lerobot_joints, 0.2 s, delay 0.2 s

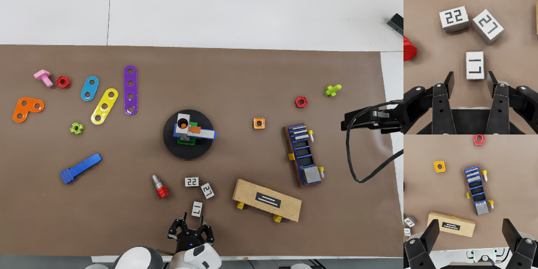R joints 5 -2 0 -96 0 94 10, 544 -358 333, 0 1 -100, -8 -100 -1, 88. L joints -19 -11 -43 -153 35 159 -79, 285 22 45, 45 -7 -89, -21 -98 -2, 54. Camera 459 9 765, 16 -2 -99, 0 -100 2
{"right_j1.pos": 4.5, "right_j2.pos": -2.3, "right_j3.pos": -0.4, "right_j4.pos": -95.9, "right_j5.pos": 0.0, "right_j6.pos": 93.7, "right_j7.pos": 10.1, "right_grip.pos": 100, "left_j1.pos": -19.3, "left_j2.pos": -11.1, "left_j3.pos": -43.0, "left_j4.pos": -152.8, "left_j5.pos": 35.5, "left_j6.pos": 158.6, "left_j7.pos": -78.7, "left_grip.pos": 61}

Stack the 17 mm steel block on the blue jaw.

{"right_j1.pos": 4.5, "right_j2.pos": -2.3, "right_j3.pos": -0.4, "right_j4.pos": -95.9, "right_j5.pos": 0.0, "right_j6.pos": 93.7, "right_j7.pos": 10.1, "right_grip.pos": 100, "left_j1.pos": -15.1, "left_j2.pos": -5.0, "left_j3.pos": -46.0, "left_j4.pos": -150.9, "left_j5.pos": 44.5, "left_j6.pos": 159.2, "left_j7.pos": -87.6, "left_grip.pos": 61}
